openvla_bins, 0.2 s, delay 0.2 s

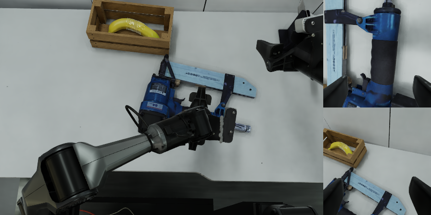R 242 -136 618, -33 -52 79, 94 -28 21, 75. L 100 27 814, 15 -3 99, -15 99 6, 76. Camera 920, 1 -30 -95

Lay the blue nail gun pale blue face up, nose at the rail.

128 128 128 128 128 128 193 128 128 128 128 128 128 195
